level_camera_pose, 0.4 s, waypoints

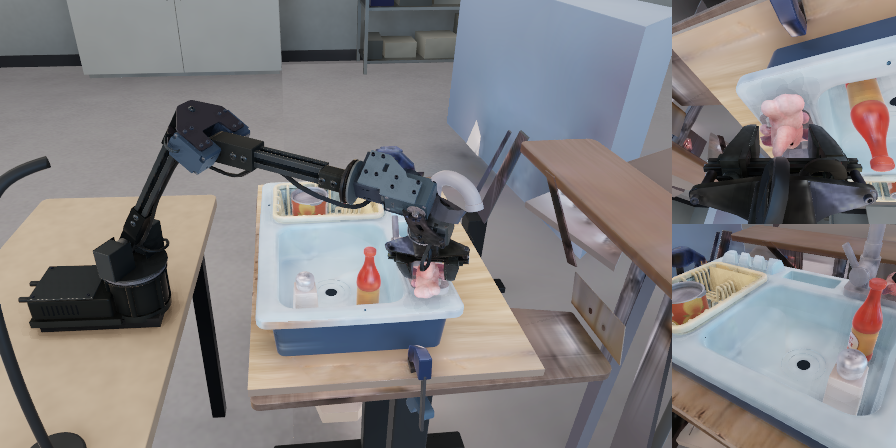R 121 403 569, 20 87 45, -96 10 25, 41. Camera 530, 0 51 86, 100 0 0
R530601392520587545404510525041

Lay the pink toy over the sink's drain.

R530602393519587545403509525000
